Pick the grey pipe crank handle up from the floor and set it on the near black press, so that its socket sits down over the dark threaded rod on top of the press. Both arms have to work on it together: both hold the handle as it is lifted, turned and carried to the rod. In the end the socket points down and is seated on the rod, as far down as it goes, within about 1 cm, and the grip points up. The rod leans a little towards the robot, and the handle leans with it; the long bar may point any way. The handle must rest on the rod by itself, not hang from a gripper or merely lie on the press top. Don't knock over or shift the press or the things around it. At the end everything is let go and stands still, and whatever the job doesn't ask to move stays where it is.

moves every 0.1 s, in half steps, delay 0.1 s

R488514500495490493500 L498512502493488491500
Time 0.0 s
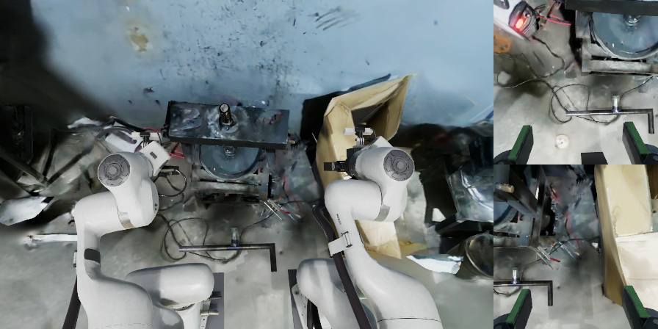C561 R584713365498588547600500503091e574669216 L431714360499589545600500503091e452667213

R473526498488480488500 L497526505484476484500
R463538497483472482500 L495538505477466477500
R459544498479466477500 L493542507472462474500
R461548495476464475500 L491540509470460472500
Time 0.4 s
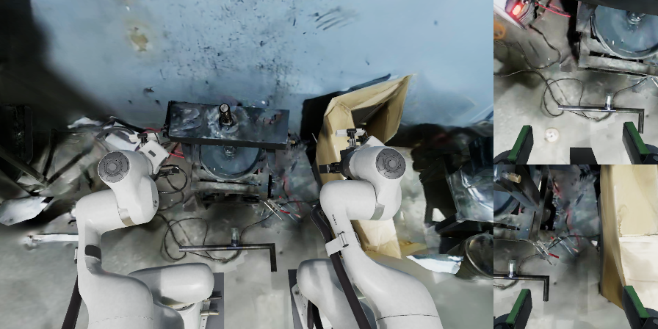C561 R580717365499590544599496512091e576668217 L431719360501591540599493513091e453664216

R461548495476464475500 L491538511470458470500
R463550497476464475500 L492538513470458470500
R463550497476466475500 L492538513470458470500
R463552495476466473500 L494540513470458470500
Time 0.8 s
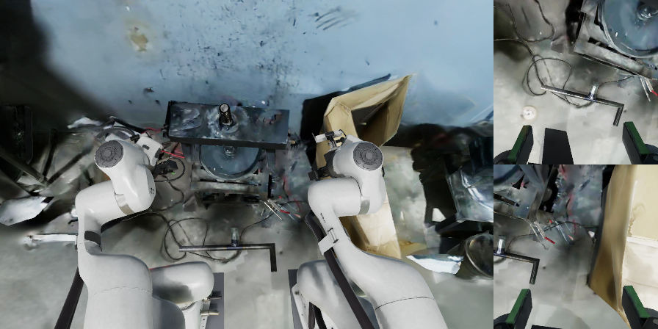C561 R573724364502594535595487529091e579664221 L430726361507596529592483534091e454657225

R463552495476464473500 L493542511470458470500
R463554495476464473500 L491544511469458468500
R463556497474464475500 L491546509469458468500
R461558497474464475500 L491550509469460468500
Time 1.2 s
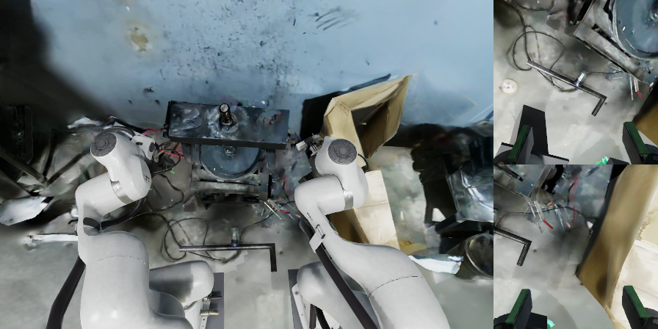C561 R567733363508596527586480546091e580658228 L429734361516597518580476555091e453650236

R460560500474464473500 L491552511470460470500
R458562502476464473500 L491556511470460470500
R456564506476462473500 L491558511470458470500
R453568509478462475500 L490562512470458470500
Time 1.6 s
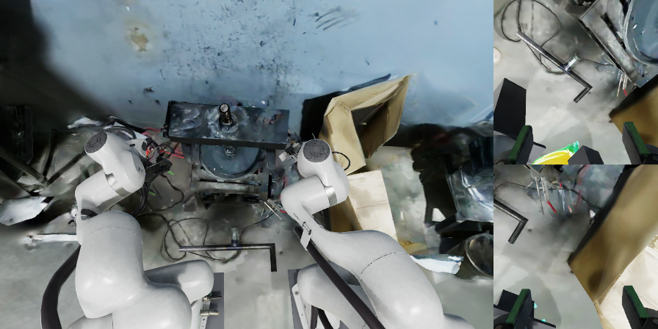C561 R560743361516597517574477563091e580652237 L428744362528596509563475573091e450645248

R449572513479462477500 L489566510471460470500
R464550515483472482500 L491546509479470477500
R462552517484472484500 L491548511481472478500
R460558518484470484500 L492552513481470478500
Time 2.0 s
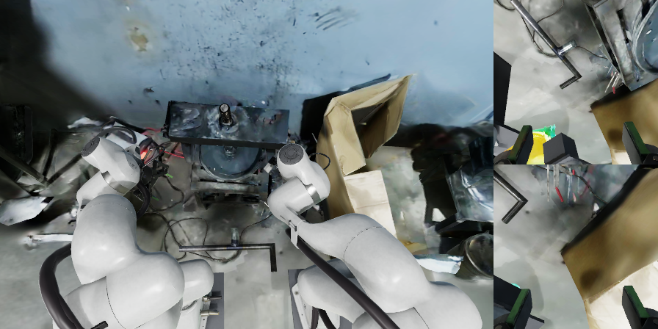C561 R554754360524596511561476576091e577647248 L427754362539592503546478586091e446642260

R462554515486472486500 L491548511483474480500
R458564514486472486500 L488558512483474482500
R456570514486472486500 L486566514484474484500
R452578515486470486500 L484574516484472486500
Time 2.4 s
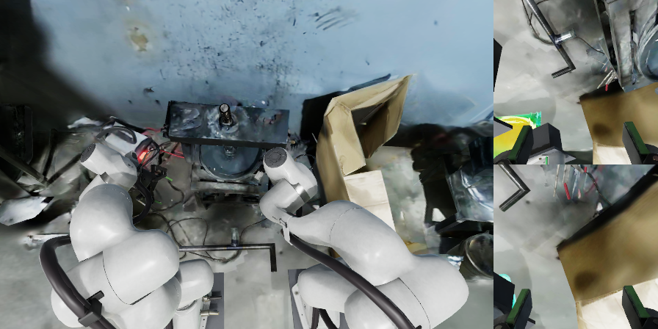C561 R549763360529595508549478585091e574643259 L427763361548588501532482593091e443641270

R462558515488478490500 L486556516488478490500
R460562516489480491500 L484560516491480493500
R460566516491480493500 L484566518493482495500
R454578515491478493500 L482576517493482495500
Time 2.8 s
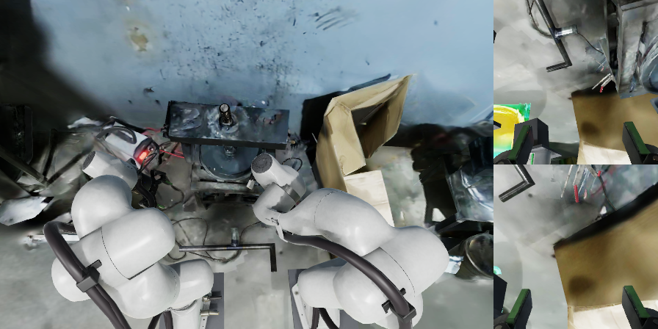C561 R543773360533594506537481591091e569642271 L427773361553585500521487597091e440642281

R461566512493482495500 L484564514495486495500
R459570510493484495495 L483568510497488496495
R457574508494484497495 L481572511500490498495
R452582507494484497495 L481580509500490500495
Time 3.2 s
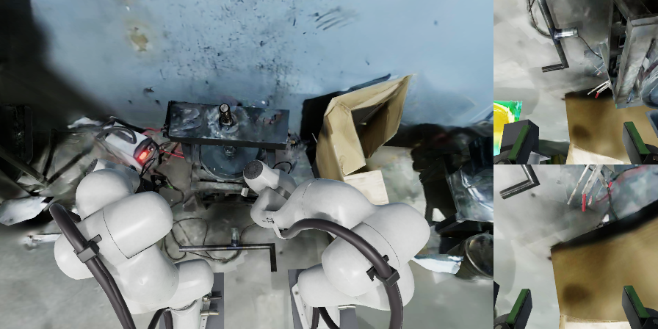C561 R539783360534594506526484595088e565642283 L426783361555584501513490599089e437644290

R459570508496488499500 L483566508500492500500
R458574504496488499500 L482570503500492500500
R456576500496486499500 L482574501502492502500
R451584497496484499500 L481582497502492502500
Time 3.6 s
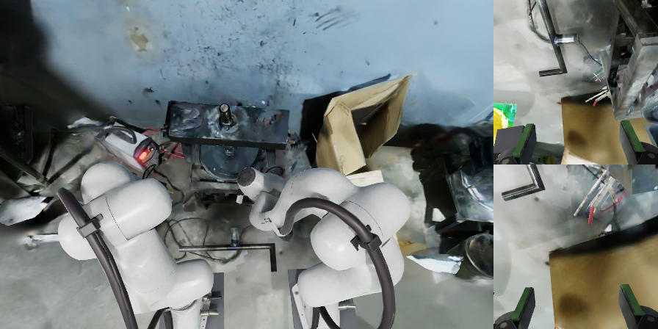C561 R534794359535594506518487597086e561644295 L425794360555583502508492599086e435647299

R457570498496488501500 L485566496
R459574494496490501495 L487570492502496502495
R459578494496490501495 L487574492502494502495
R456586492498488500500 L486582490504494501500
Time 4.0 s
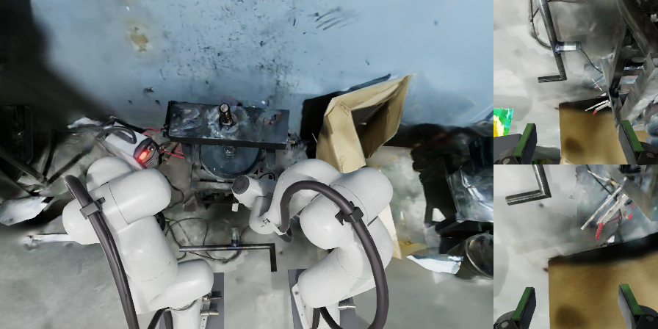C561 R529805356534594506511490599082e557648306 L423804357555583504504493600083e433651308

R463572495498490500500 L489570491
R467578495498492500500 L489574491502496502500
R469582494498492500500 L487580492
R467592493500490500500 L488588490502496502500
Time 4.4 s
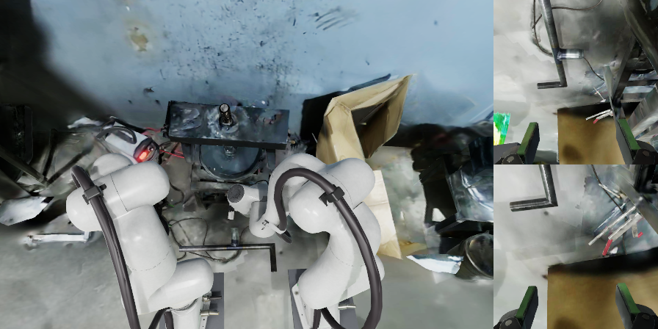C561 R524815353534594506505492600080e552654316 L423815354555583505501493600081e430656316

R471578494500492500500 L489574493
R475582493500494500495 L489580491504498501495
R475586495500496502495 L489584493504498501495
R477594495500496502500 L490594489504496501495
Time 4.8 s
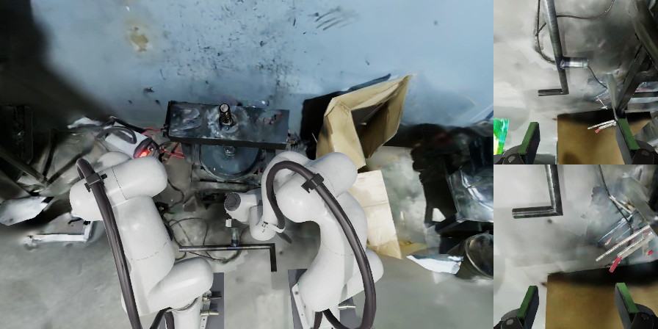C561 R521826349534594506500493600077e546661324 L422826350555583506499493600078e425663324

R479580497 L491578493
R484586498502498500500 L493584495
R486590500 L492588497
R488598498 L494596497506500503500
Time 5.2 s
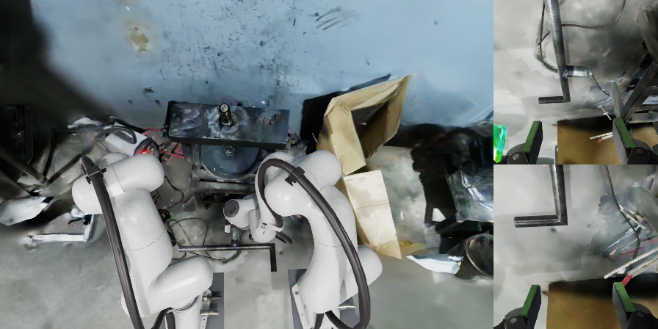C561 R520837347533594506498494600075e540670330 L422837347555583507497493600075e421672330

R490582499504498501500 L494582499506500503500
R490586501504498501495 L494586497504500501495
R490590501504498501495 L494590497504500501495
R492598501 L492598499
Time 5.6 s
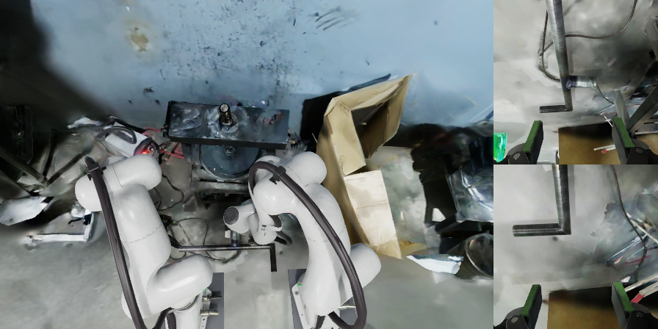C561 R519849344533594507497494600072e533680334 L422849344555583508497492600072e416682336

R492582503 L494584501
R492588501506500501500 L494588501
R490592503506500501500e446588504 L494592501506498503500
R490598501508500501500 L494600499506498503500
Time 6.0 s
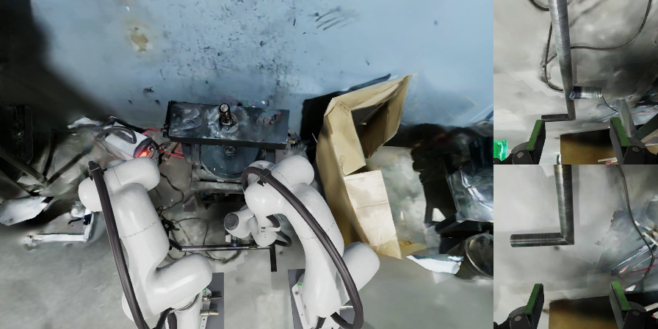C561 R520860343534594507497493600070e527691337 L421861342555583508497492600070e411693339

R490584503506500501500 L494584501506500503500
R490588501506498503494 L494588499505500503495
R490592503506498503494 L494592501505500503495
R493596505506500503500 L494598501
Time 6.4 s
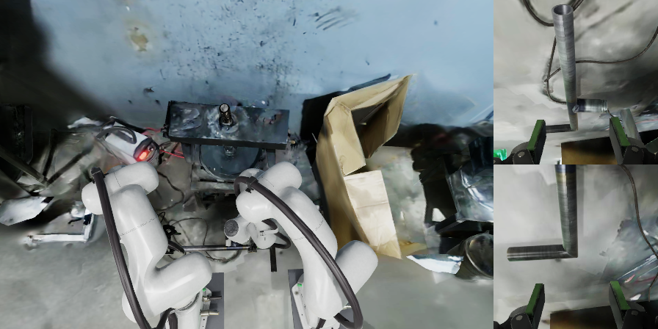C561 R520872341534594509497491600066e521702336 L421872340555583509497491600066e407705341

R493584505506500501500 L494586503
R493578505506500501500 L494580503
R491568505506500503500 L495570505505500503500
R491560507506500503500 L495562507506500503500
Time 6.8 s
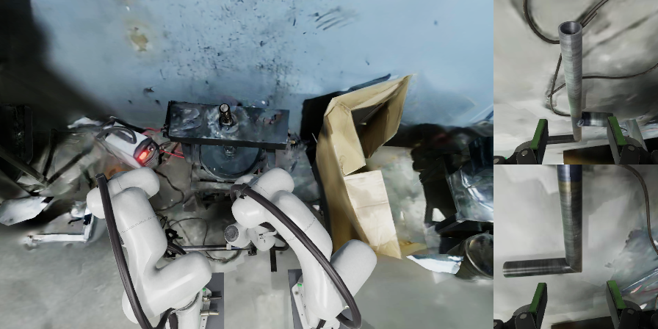C561 R520883340535593510498490599064e517712336 L421884338555583509497491600064e405716342

R491552509505500503500 L495554509506500503500
R491546509 L493546509505500503500
R493538509 L493538509
R493534509 L493532509
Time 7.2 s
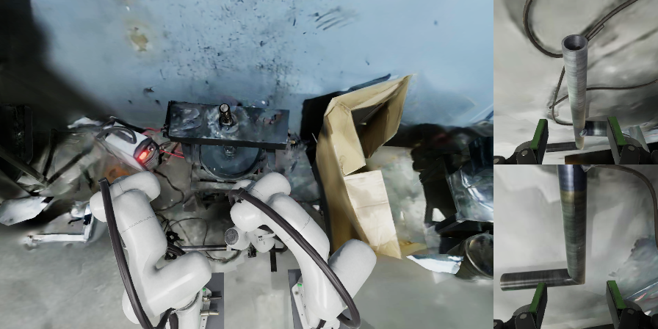C561 R520889339535593511498489599064e516719336 L421891337555583509498490599064e404723342

R493530509505498503500 L495528509
R493528507506498503500 L495526509
R493528507506498503500 L495526509
R493524507 L495522509
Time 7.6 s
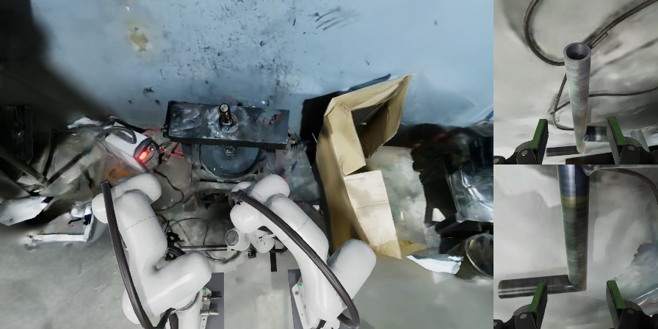C561 R520893339534593512498488599064e515722335 L421894337555583509498490600064e404727342

R493518509 L495516509
R493512509 L497512510
R493508511 L497508510
R493506511 L495506511
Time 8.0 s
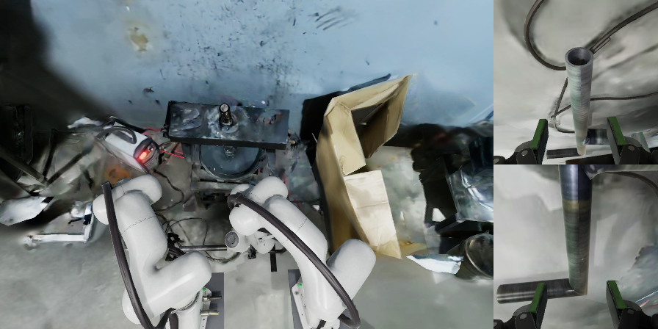C561 R520894339534593513497487599064e514724334 L421896337555583509498490600064e404728342

R495506509 L495504511
R495506509 L495504511
R495506509 L497504510
R495506509 L497504510
R495506509 L497504508
R495506509 L497504508
R497506506 L497504508
R496506503 L497504508
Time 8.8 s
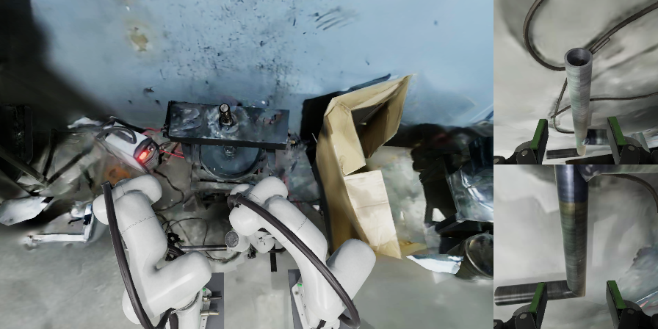C561 R519895340534593513497487599064e514724334 L421896337555583509498490600064e404729342

R498504500 L497504510
L497504508
L497502506
L497502505
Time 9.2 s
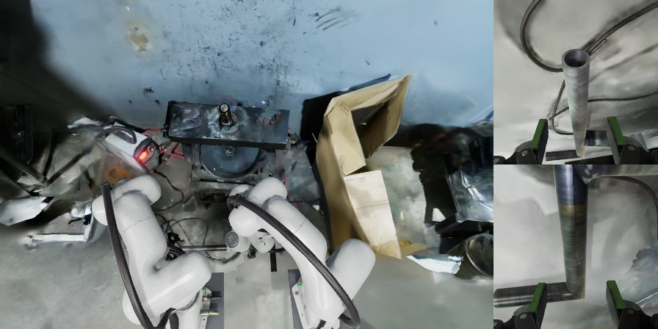C561 R519895340533593514497486599064e514725334 L421896338554583510498489599064e404729341

L499502504
L499502504
hold
hold
hold
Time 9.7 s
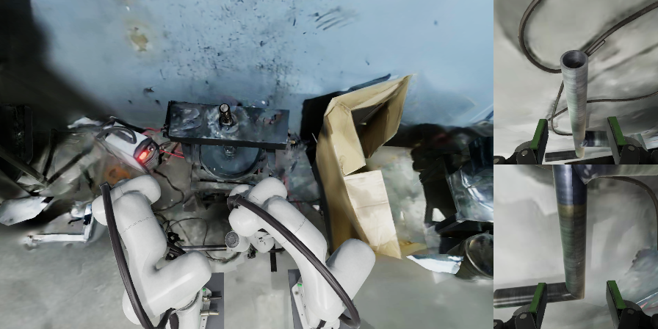C561 R519895340533593514497486599064e514725334 L421896338554584510498489599064e403729341

hold
hold
R497522506498502498490 L503524506502500500490
R496546513498502498490 L504546514502500500490
R497544510498502498493 L504544514502500500492
